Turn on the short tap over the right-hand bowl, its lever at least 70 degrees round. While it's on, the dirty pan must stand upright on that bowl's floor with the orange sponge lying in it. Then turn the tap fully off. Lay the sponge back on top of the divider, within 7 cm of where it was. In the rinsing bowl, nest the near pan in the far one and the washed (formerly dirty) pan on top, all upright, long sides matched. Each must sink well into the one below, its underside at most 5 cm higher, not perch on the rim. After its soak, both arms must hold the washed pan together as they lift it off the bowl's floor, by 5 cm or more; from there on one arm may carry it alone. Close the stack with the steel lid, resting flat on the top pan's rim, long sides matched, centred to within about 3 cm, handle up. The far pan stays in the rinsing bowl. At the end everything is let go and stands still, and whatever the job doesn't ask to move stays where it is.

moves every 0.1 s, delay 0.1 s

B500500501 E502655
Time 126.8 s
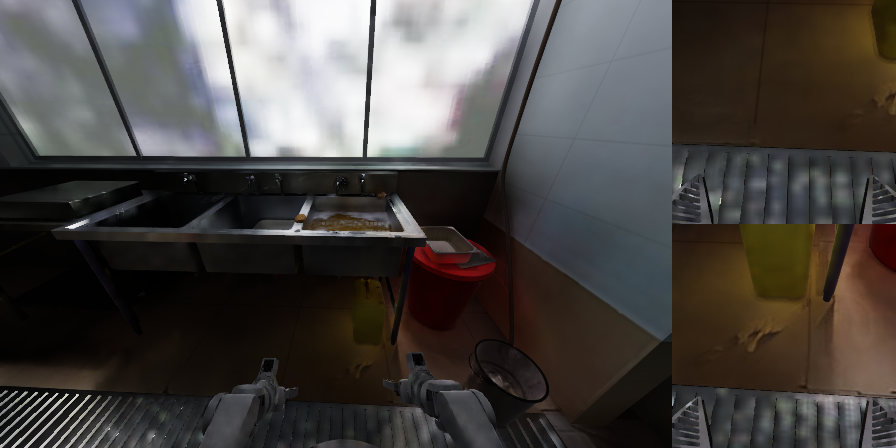C527 R556708353491585551600506508119e552608231 L446715346500585552600501498119e437608229 E500530

E500654
E500611
E500538
E500506
hold
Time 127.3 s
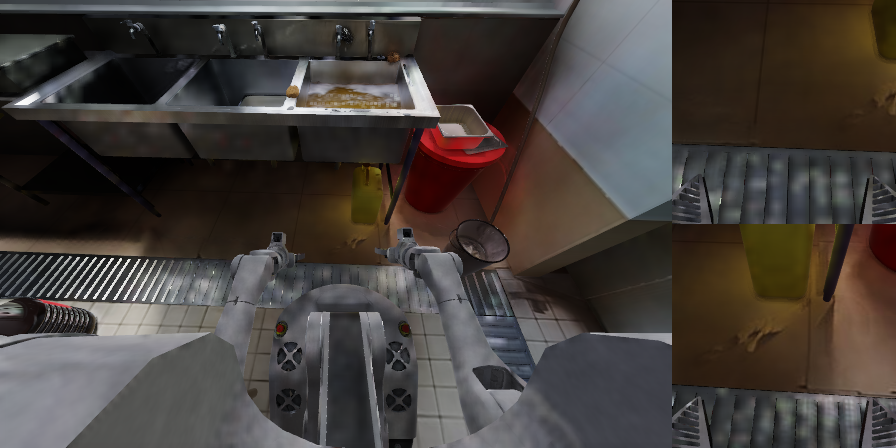C556 R559706354491585551600506507119e554605233 L449713348500585552600501498119e439605232 E500557

B505500501
B510500500
B514499500
B518499500
B520499500
B521499500
B522499500
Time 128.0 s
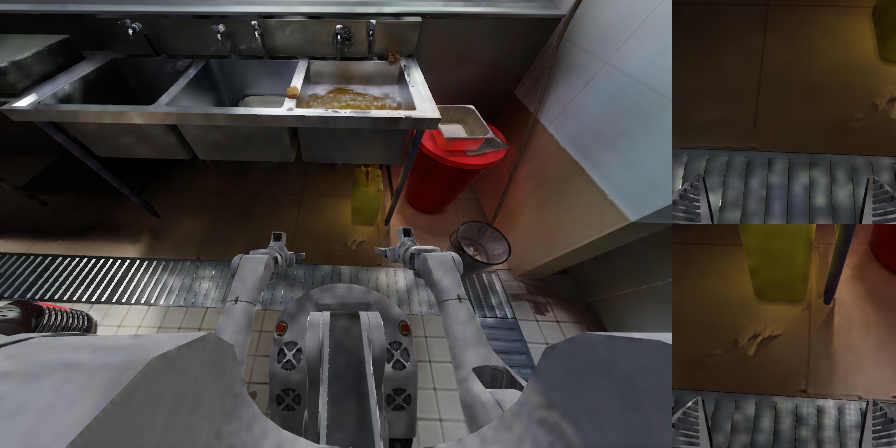C556 R558699355492585551600506506119e551598234 L448706350501585552600501497119e436598234 E500557

B522499500
B522499500
B522498500
B522498500
B522498500
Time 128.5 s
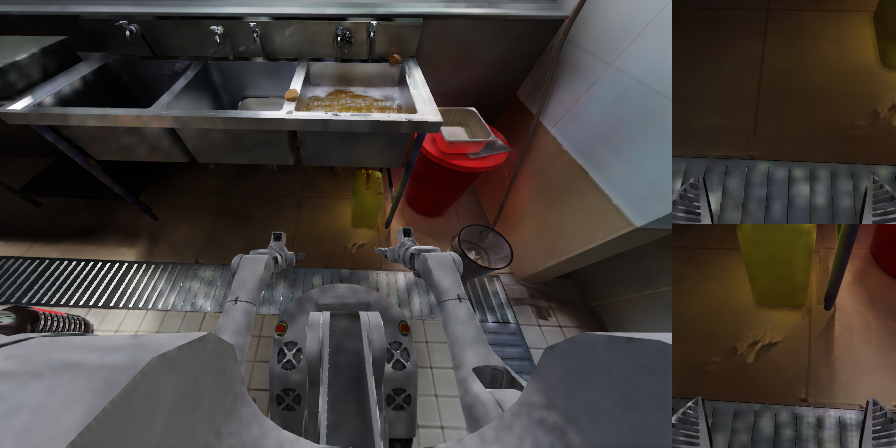C557 R559701348491585551600506507119e554600227 L449708342500585552600501498119e439600226 E500557

B522498500
B522498500
B522498500
B522498500
B521497500
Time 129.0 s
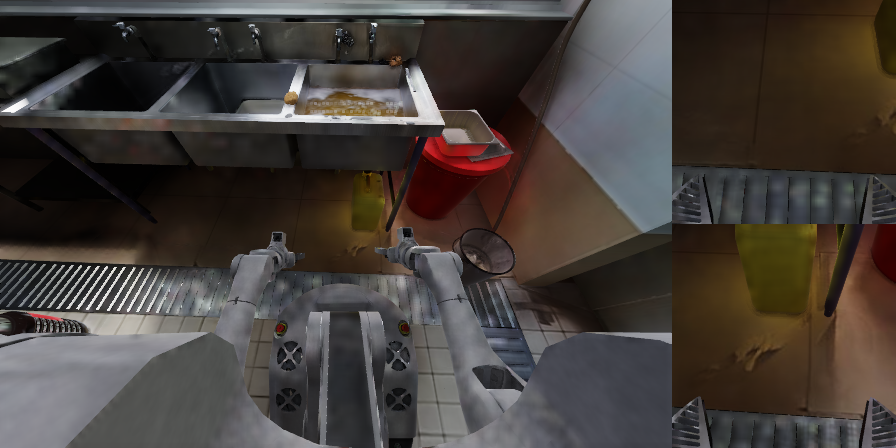C556 R559704352492585551600506506119e553603231 L449711348501585552600501497119e438603231 E500557

B521497499
B521497499
B522497500
B522497500
B522498500
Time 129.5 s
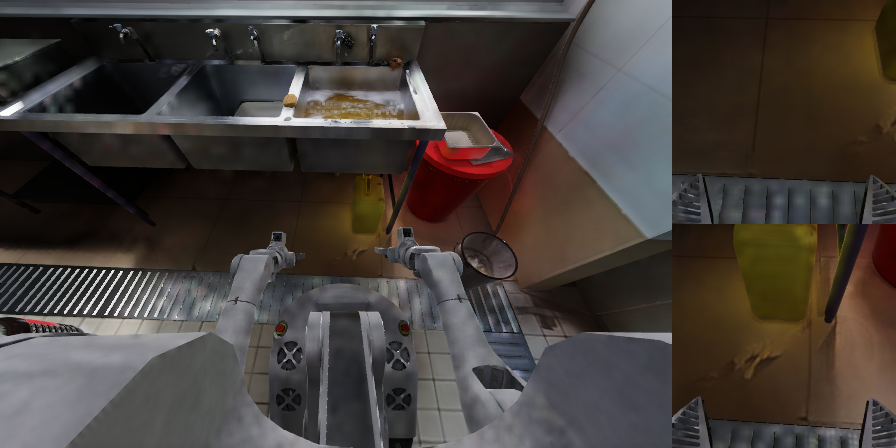C556 R557701350491585551600506507119e551600229 L447708344500585552600501498119e436600228 E500557

B522498500
B522498500
B522497500
B522497500
B522497500
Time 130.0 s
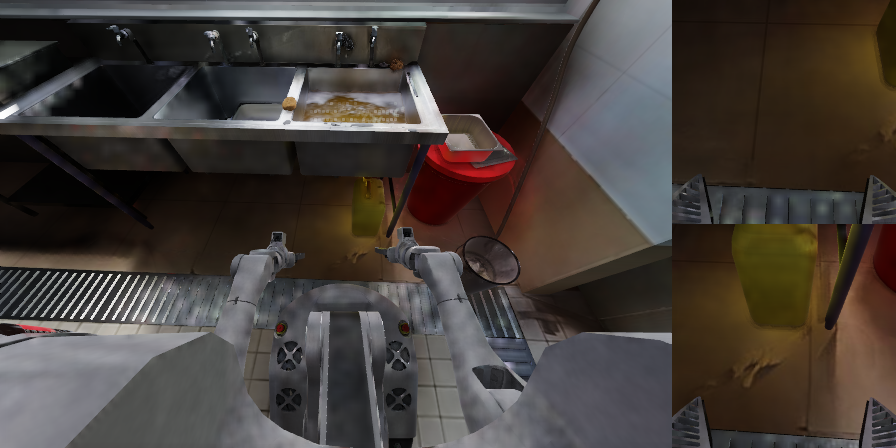C557 R560704352491585551600506507119e555603230 L450711346500585552600501498119e440603229 E500557

B522497499
B521497499
B521497500
B521498500
B522498500
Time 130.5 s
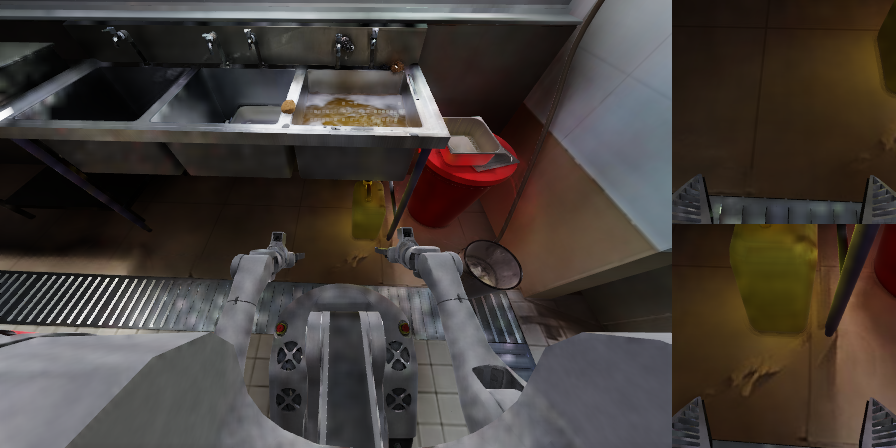C556 R560697352491585551600506507119e555596231 L450704347501585552600501497119e440596231 E500557

B522498500
B522497500
B522497500
B522497500
B522497500
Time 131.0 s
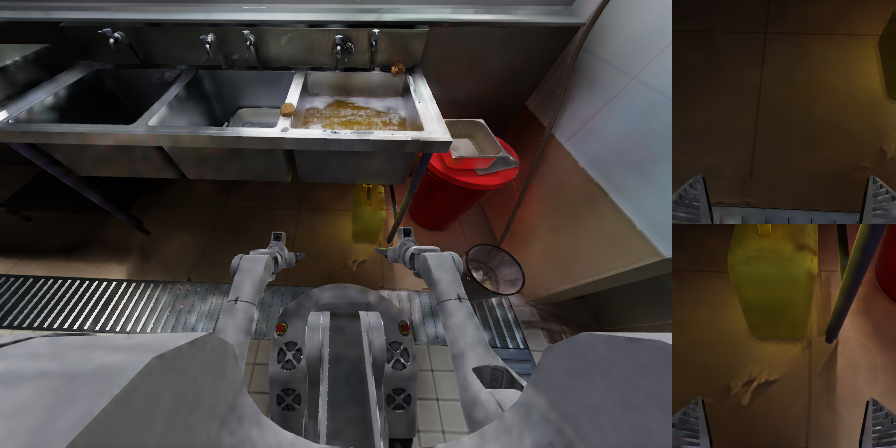C556 R559703352491585551600506507119e554603231 L449710347501585552600501497119e439603231 E500557

B522497500
B522497499
B521497499
B521498500
B521498500
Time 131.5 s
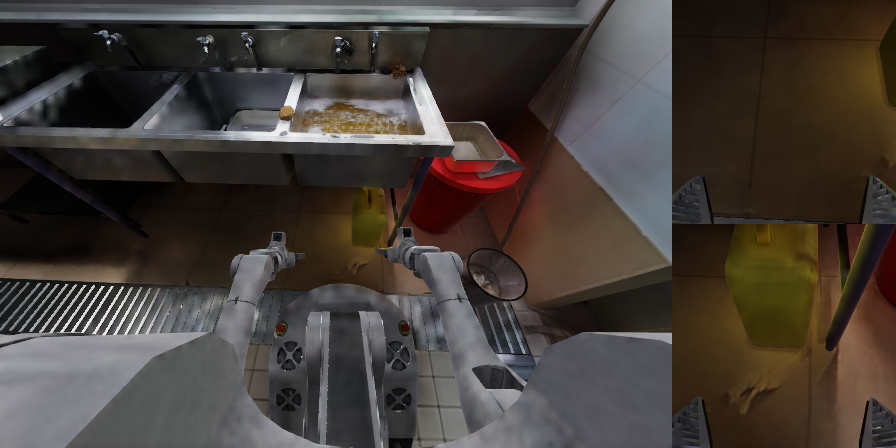C556 R558702354491585551599506508119e555602232 L448709347500585552600501499119e439602230 E500557

B522498500
B517498500
B512498500
B508498500
B504498500
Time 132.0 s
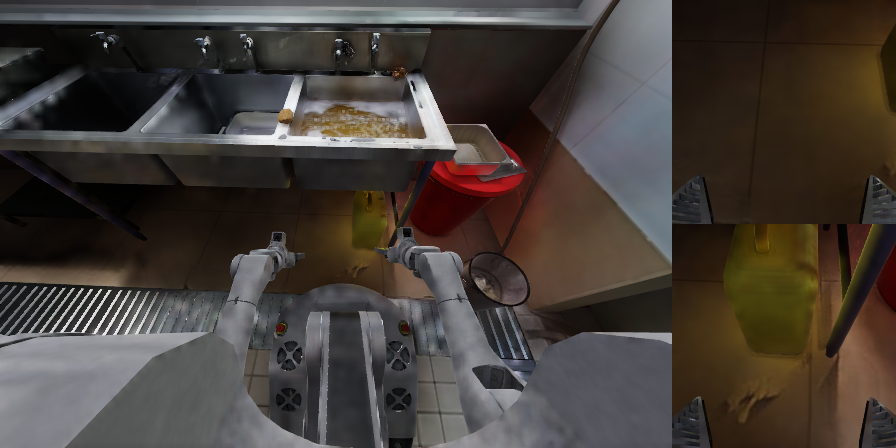C556 R558701353492585551600506506119e552601231 L448709348501585552600501497119e437601231 E500557

hold
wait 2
R503502500e501500500
R511506501500502501500e504501502
R525511504501504503500e509502505
R538515506502507505500e514502508
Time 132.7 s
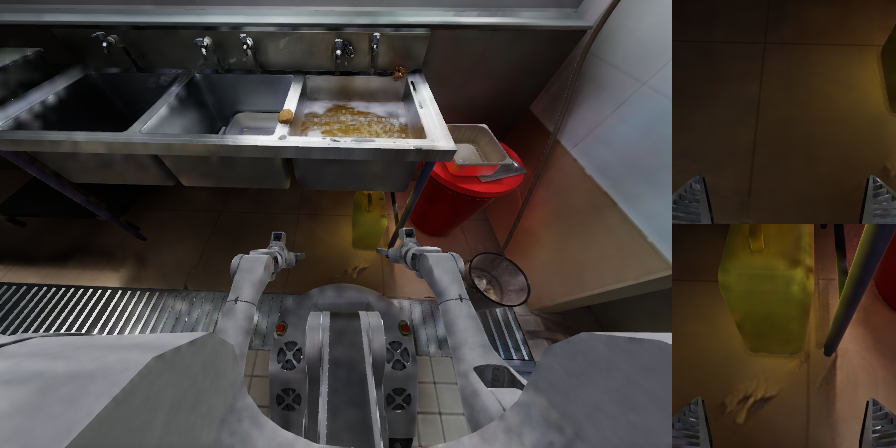C556 R560703351492586551600506506119e553602230 L448709346501585552600501497119e437602230 E500557

R551517507504509506500e518503510
R565515508505512506500e522502511
R581511508507515506500e525502513
R597503508510517506500e528500515
R611494505513520506500e531499516
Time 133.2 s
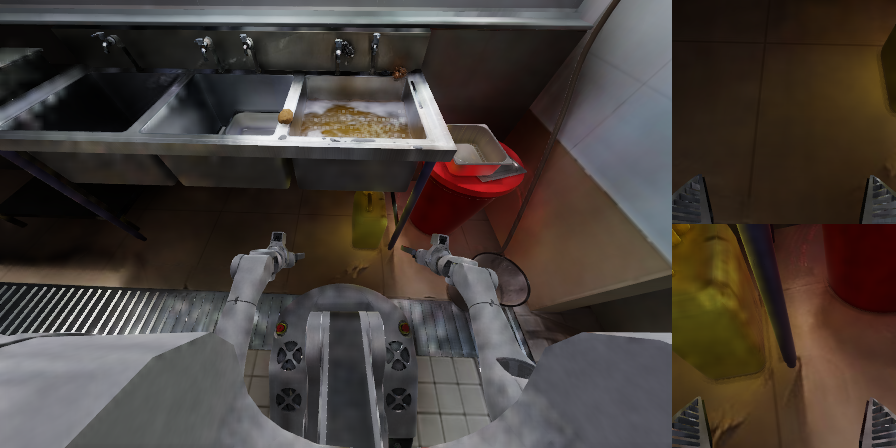C556 R595711355494579561597519484119e564603236 L448709346501585552600501497119e437602230 E500557

R624483500515523504500e533497516
R636471492517526502500e534495516
R645458480520528500500e535493515
R649447465522529497500e535491515
R646440447522530495500e534489514
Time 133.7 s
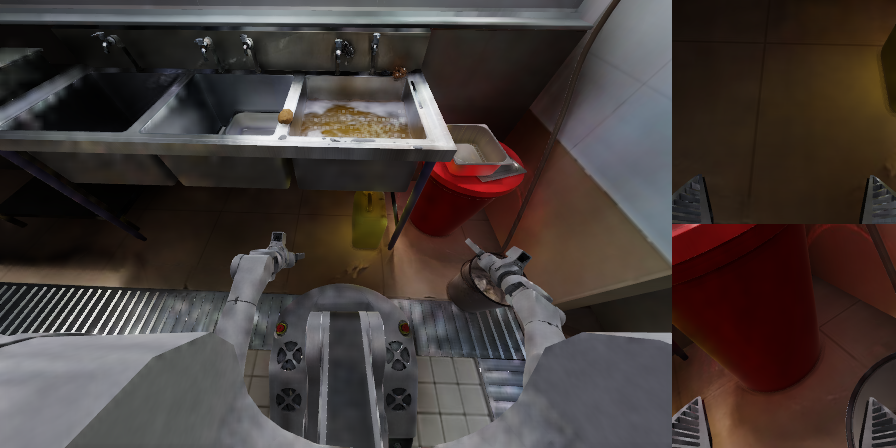C556 R663697348523557579580535451119e581600244 L448709346501585552600501497119e437602230 E500557

R637435431521531493500e533487512
R624434416520531491500e531486510
R605437406518530490500e530485509
R585442399515529489500e527485507
R563451401513526490500e524486505
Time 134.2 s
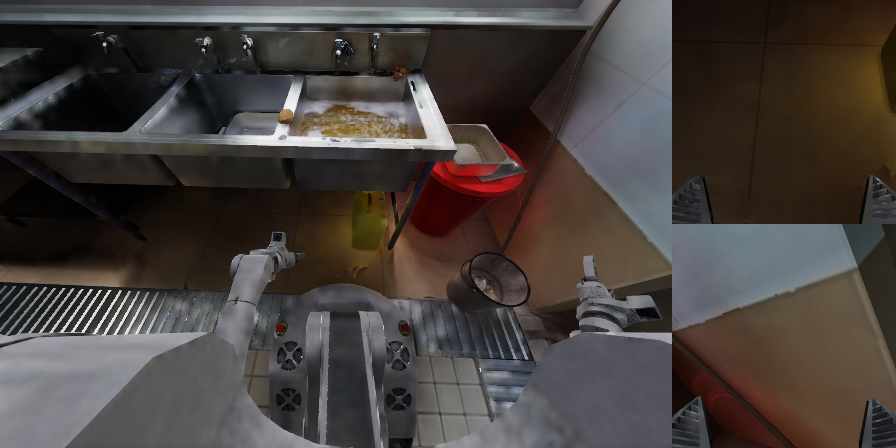C556 R727665306572522566551547429119e597594249 L448709346501585552600501497119e437602230 E500557

R543462410511523492500e522486504
R530469419509521493500e518487502
R515480440507516494500e513490502
R507488459505512496500e510493500
R505491474502507497500e504496499
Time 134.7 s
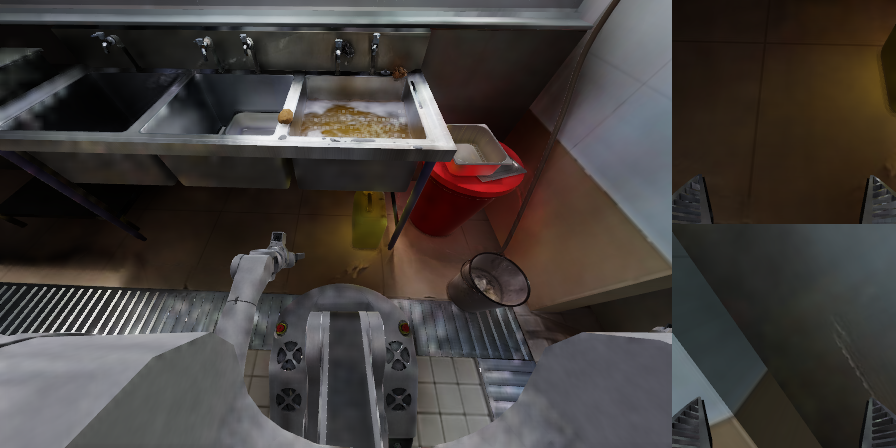C556 R745649264593503537530554421119e606588251 L448709346501585552600501497119e437602230 E500557

R502495488501503499500e501499499
R501498496
R500499498
R500501498
R500502498e503497499
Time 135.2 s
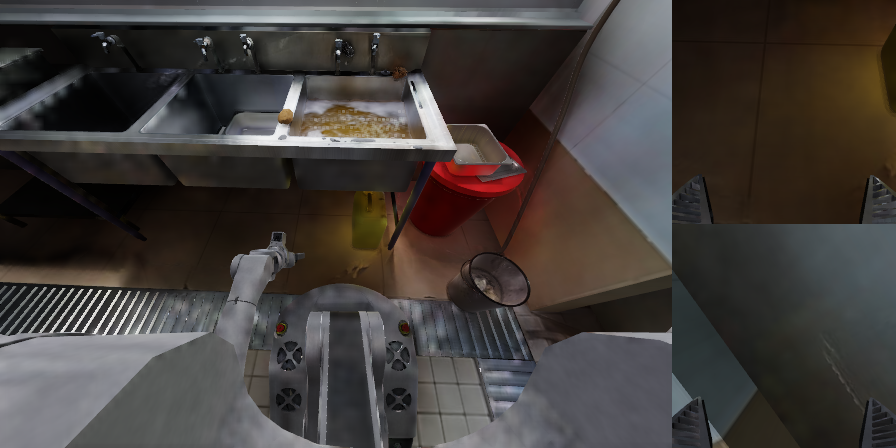C556 R746646260594500533527555421119e606588251 L448709346501585552600501497119e437602230 E500557

R500502498e505496499
R500500505
hold
R500499496
R500499497
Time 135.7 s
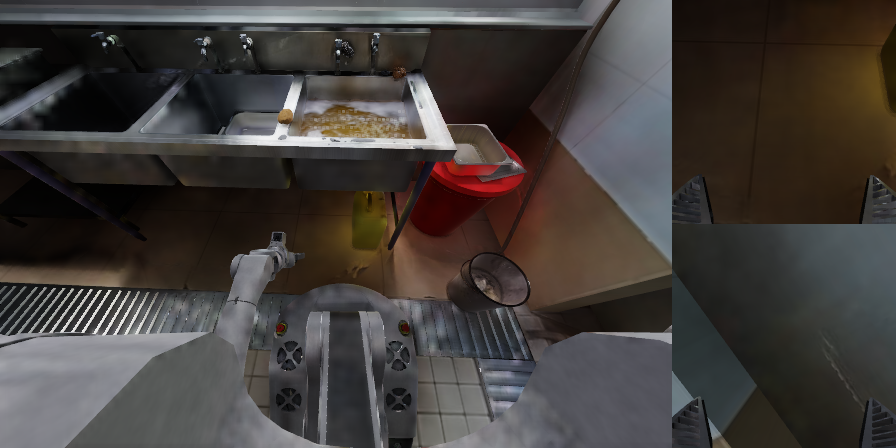C556 R746647259594501533527555421119e607587251 L448709346501585552600501497119e437602230 E500557

R499502501
hold
hold
hold
R501498501501501500500e500499502
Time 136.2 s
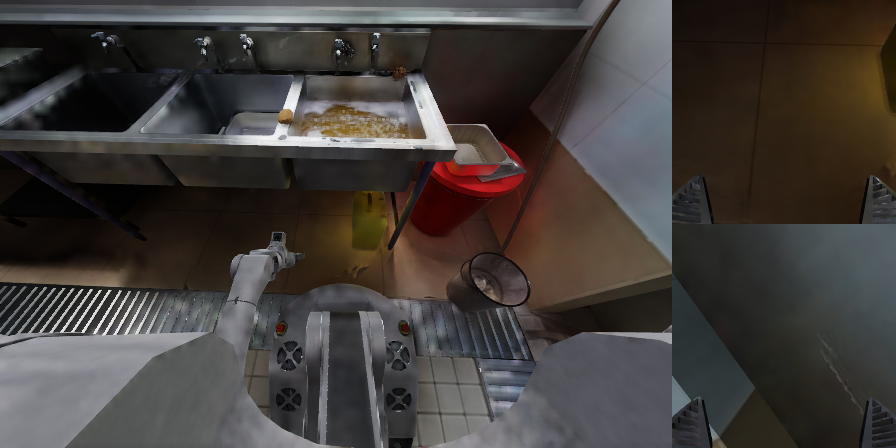C556 R746647259595501533527555421119e607588251 L448709346501585552600501497119e437602230 E500557

R506492502504503499500e501498506
R511485505508505499500e502496512
R517476503512509499500e502494518
R520470501516512499500e502492525
R520469504521513499500e505487531
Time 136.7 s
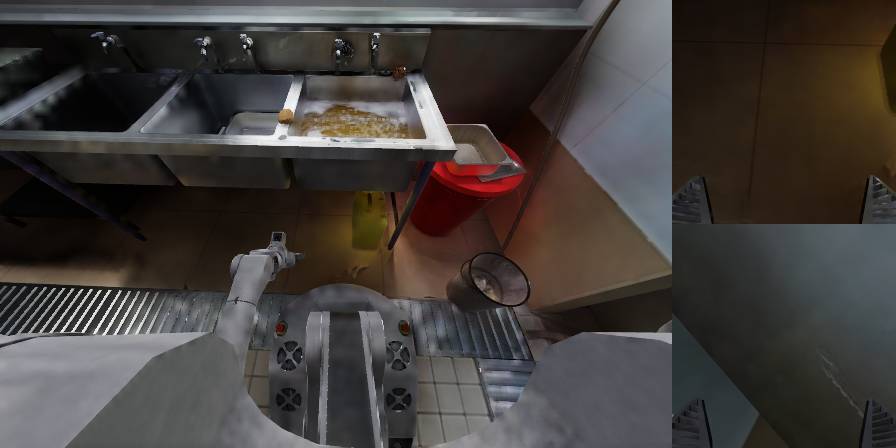C556 R750641259597497525522563425119e607587255 L448709346501585552600501497119e437602230 E500557

R520468504525514500500e505483534
R519468495526517501500e504481536
R515473495530518502500e503476540
R509483492533518503500e504472539
R503491490536519505500e504468539
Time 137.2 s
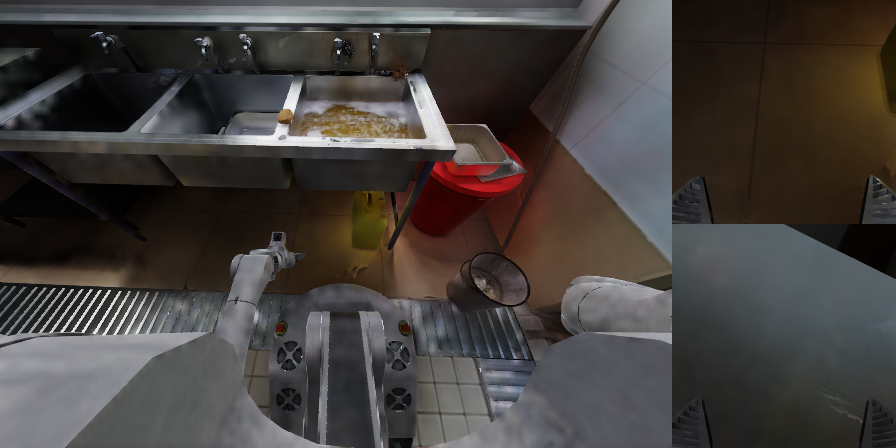C556 R760626256599494492502592460119e609576274 L448709346501585552600501497119e437602230 E500557

R496502493538519507500e503463540
R488513500539518508500e504459537
R479522509540518508500e504455533
R472530520541517509500e504452530
R465535534541515511500e503450527
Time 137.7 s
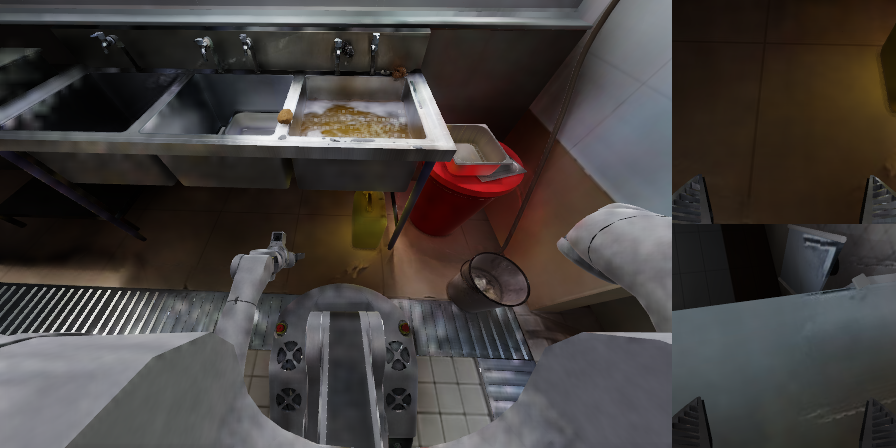C556 R754634253590524465485595528119e611557291 L448709346501585552600501497119e437602230 E500557

R459536547541514511500e502448523
R453535561540513511500e503447518
R450529572539511511500e502447513
R448521582538510511500e502448509
R446512587536509511500e502450505
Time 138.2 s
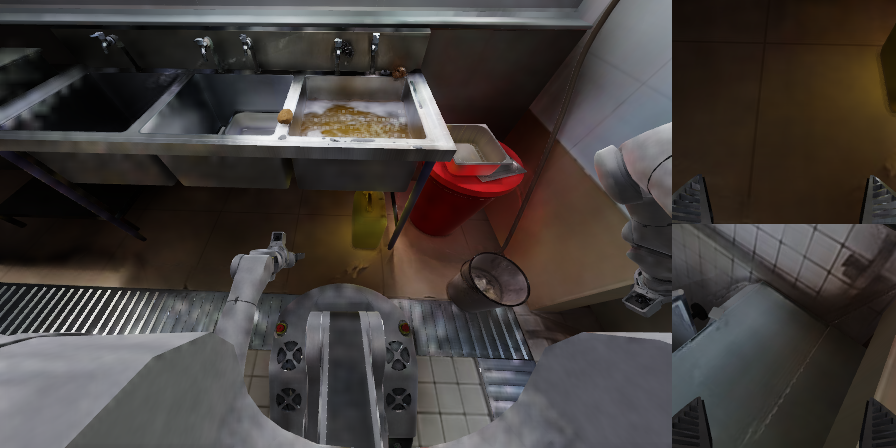C556 R733652276575561474482556581119e612535300 L448709346501585552600501497119e437602230 E500557

R446503590534507511500e501452501
R448493589531506510500e501456498
R450485585528505509500e501459495
R454480579525504508500e501463494
R459476569522503507500e500468493
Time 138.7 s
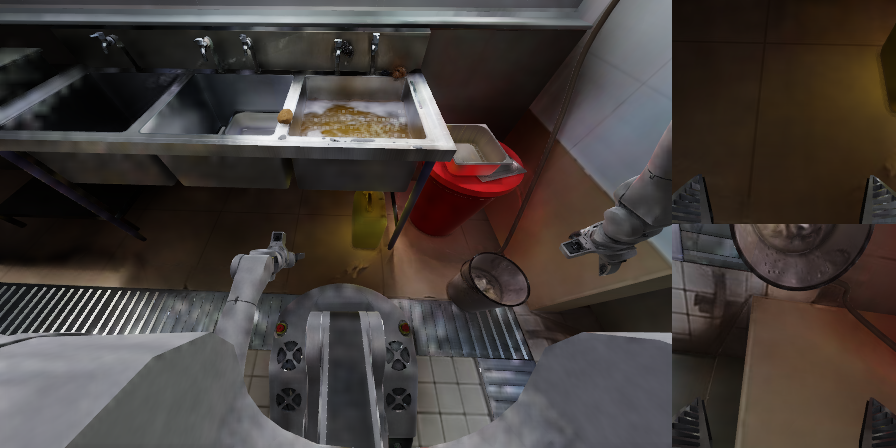C556 R702654324559580510488496599119e613512300 L448709346501585552600501497119e437602230 E500557

R465475558518503506500e500473493
R472478546514502505500e500479493
R480482534511501504500e500485495
R488488519507501502500e500491497
R494495508503501501500e500496498
